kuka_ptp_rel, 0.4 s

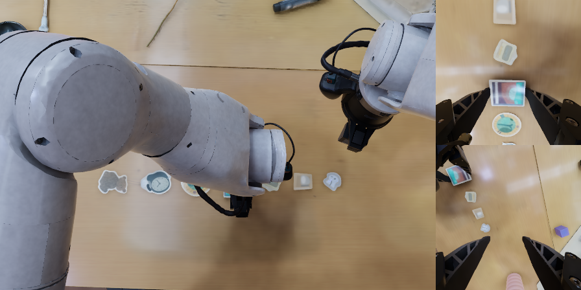R joints -128 75 94 -113 95 18 25, 356 -232 138, 0 0 -100, 94 -34 0, 62. L joints 159 102 -126 -102 -112 32 1, 272 -37 15, -2 0 -100, -100 0 2, 60. Camera 149 0 858, 23 0 -97, 0 -100 0

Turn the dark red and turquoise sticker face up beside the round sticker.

R: GRIP(62.2)
L: PTP_REL {A1 0.03, A2 0.03, A3 0.00, A4 0.20, A5 0.06, A6 0.00, A7 -0.06}
L: GRIP(73.0)
